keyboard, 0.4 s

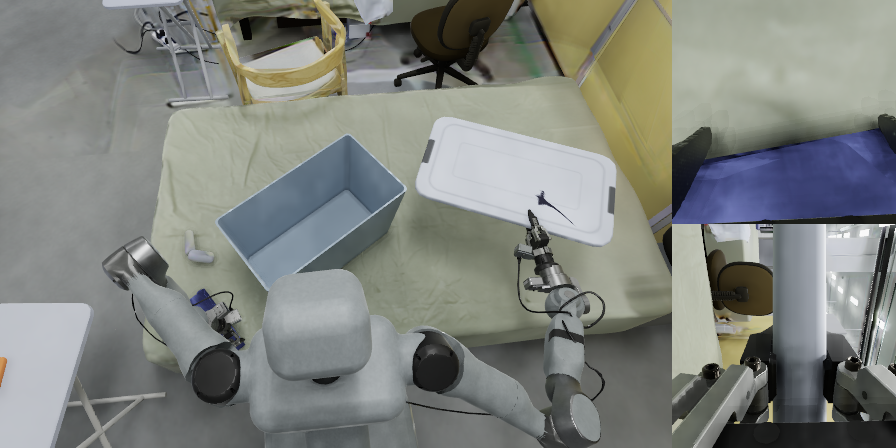R 578 1141 615, -8 0 100, 0 -100 0, 22. L -395 1519 352, 21 97 14, 55 0 -83, 100. Camera 1530, -2 89 46, 100 2 0

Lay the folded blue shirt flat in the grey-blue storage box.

R> x22 L> a16 s36 k1 e12 j2
